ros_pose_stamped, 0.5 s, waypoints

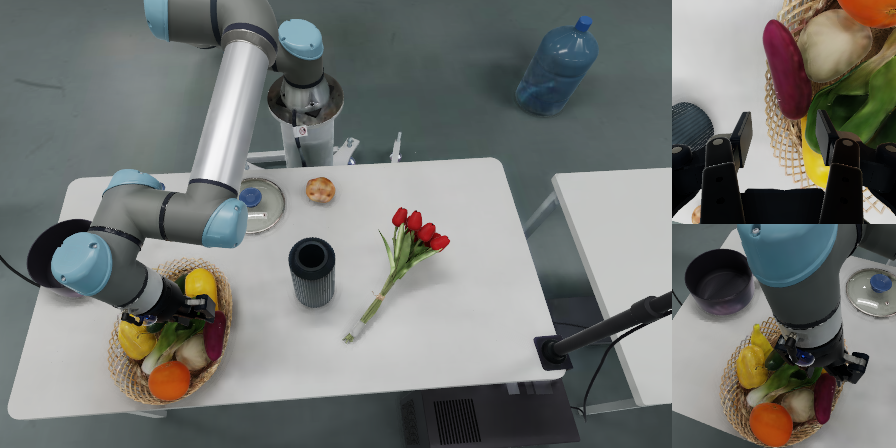R 752 139 146, -12 23 -97, 41 -88 -26, 52. Camera 855 470 960, -44 -18 -88, -40 91 1
pose: {position: {x: 0.7524, y: 0.1390, z: 0.1457}, orientation: {x: -0.968, y: -0.214, z: 0.035, w: 0.125}}
gripper: {position: 0.0524}

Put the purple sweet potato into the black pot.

pose: {position: {x: 0.7542, y: 0.1507, z: 0.0689}, orientation: {x: -0.965, y: -0.224, z: 0.033, w: 0.129}}
